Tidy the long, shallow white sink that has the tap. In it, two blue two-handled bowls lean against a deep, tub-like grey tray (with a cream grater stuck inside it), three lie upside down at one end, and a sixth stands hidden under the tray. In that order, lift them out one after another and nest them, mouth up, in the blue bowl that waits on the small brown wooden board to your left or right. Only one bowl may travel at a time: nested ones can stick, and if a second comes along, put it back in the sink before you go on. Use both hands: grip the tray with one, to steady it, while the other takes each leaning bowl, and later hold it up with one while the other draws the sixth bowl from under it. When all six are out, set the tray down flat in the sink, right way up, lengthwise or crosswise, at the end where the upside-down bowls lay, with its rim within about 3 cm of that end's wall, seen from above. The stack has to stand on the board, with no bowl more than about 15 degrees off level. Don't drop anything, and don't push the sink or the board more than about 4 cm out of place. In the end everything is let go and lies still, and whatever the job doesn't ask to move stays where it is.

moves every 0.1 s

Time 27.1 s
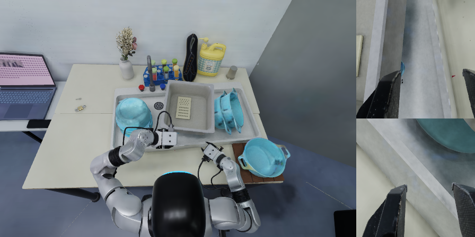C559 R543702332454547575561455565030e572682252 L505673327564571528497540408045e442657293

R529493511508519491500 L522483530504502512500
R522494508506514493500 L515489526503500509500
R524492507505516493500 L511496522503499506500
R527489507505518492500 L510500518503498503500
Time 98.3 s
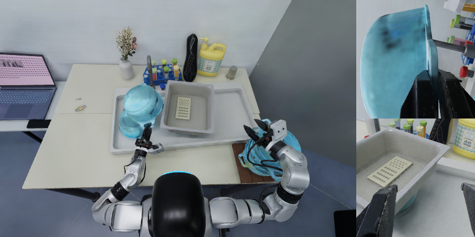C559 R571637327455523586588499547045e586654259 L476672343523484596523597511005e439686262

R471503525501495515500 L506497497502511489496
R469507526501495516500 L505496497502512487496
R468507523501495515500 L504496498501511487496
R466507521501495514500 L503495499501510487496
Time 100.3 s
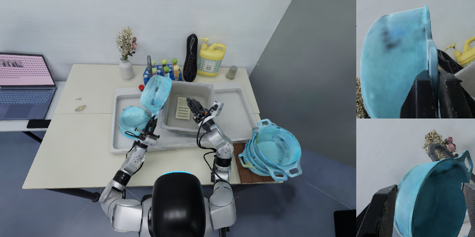C559 R516637355448482584547576545045e551680290 L483660348539452579586549487005e444687271

R453473491494492519500 L486471500499502474496
R456472489493492518500 L484466496501500474496
R468478490497494511500e467494508 L487475496501499482496
R470479491498494509500e470492506 L492480495500499485496
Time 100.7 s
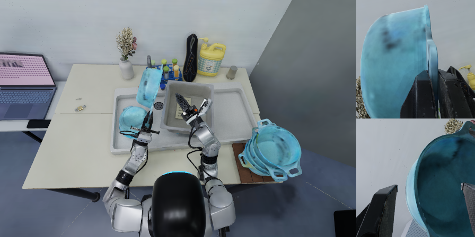C559 R505632354447481583527589538045e538679293 L479651348525444579596527489005e447688271

R472480494499495508500 L498484495500499486496
R472479495498496508500 L499483494501499486496
R474482496499496506500 L500486495501500489496
R477484494501496503500 L500489496500501492496
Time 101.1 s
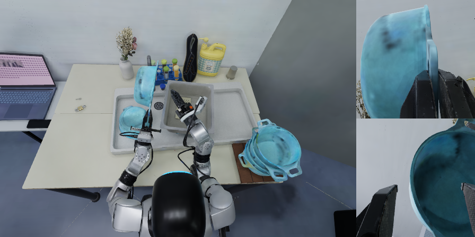C559 R500629355448480583517593533045e531677294 L479646346515440579599515492005e449689272

R479485495502496501500 L505493497500501494496
R479486495503496501500 L508496498500502496496
R479485496503496500500 L510497498500502497496
R480485495504496500500 L512498497501503498496
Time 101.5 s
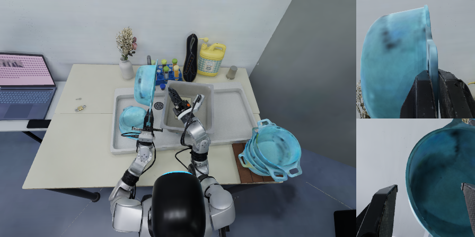C559 R498628357448481583514594530045e529675295 L480645346511440579599511494005e451690272

R480484495504496500500 L512498497501503498496
R479485495504496500500 L512498497501503498496
R481485493504496500500 L509499498500502498496
R483486491505496499500 L507500498
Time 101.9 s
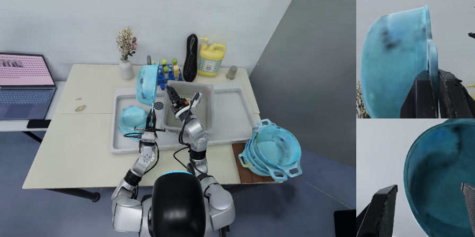C559 R496627358448482584512595529045e528674295 L482644346510439579599510495005e453690273

R485486490505496499500 L505500498500503499496
R485486489506496499500 L505499498500504499496
R485486489506496499500 L505499498500504499496
R486486489506496499500 L504499498500503499496
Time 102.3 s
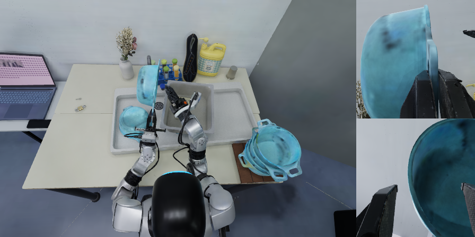C559 R495627358447481583512595530045e527674295 L482644345511439579599510494005e453690273

R489489491504498498500 L503500499
R494493494503499499500 L502500499
R497496497
hold
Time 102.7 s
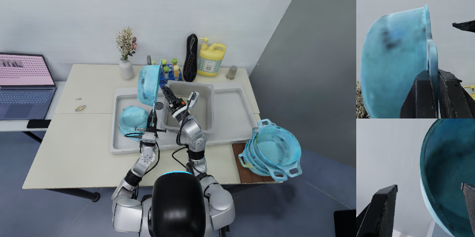C559 R492624356445478581513593533045e527673296 L483644345512439578599509492005e453690273

hold
hold
R497498505502499501500
R493496510504498501500
R488496518504498500500
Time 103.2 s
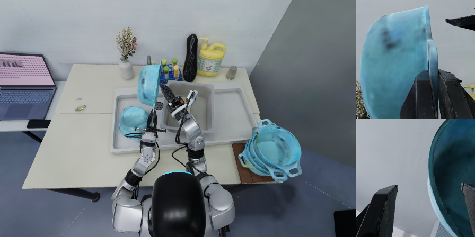C559 R491622357444474579511592538045e526672296 L483644345512439578599509492005e453690273

R488497521
R489498520501500500500
R492500517
R495501515
